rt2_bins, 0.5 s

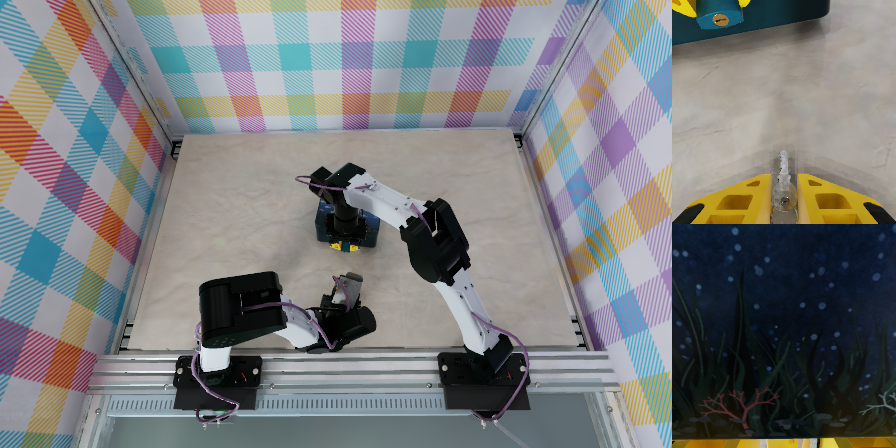R 302 4 63, -14 1 -99, -13 -99 1, 24. L 197 2 14, 82 -21 -53, -30 -95 -8, 13. Camera -165 9 966, 51 2 -86, -1 -100 -3

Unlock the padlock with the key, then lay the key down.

0 128 128 128 128 128 128 234 138 145 130 111 112 141 255
